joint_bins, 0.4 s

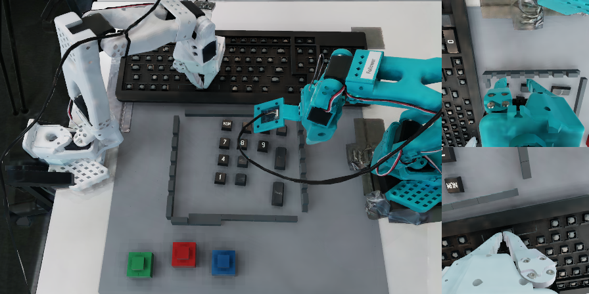R joints -42 13 16 61 129, -147 -92 24, 0 0 -100, -15 -99 0, 0. L joints 25 -26 44 70 -68, -53 93 58, -2 0 -100, 100 3 -2, 27. Camera 228 -9 582, -42 -5 -91, -8 100 -1

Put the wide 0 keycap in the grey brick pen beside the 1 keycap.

128 128 128 128 128 0 201 140 121 124 205 58
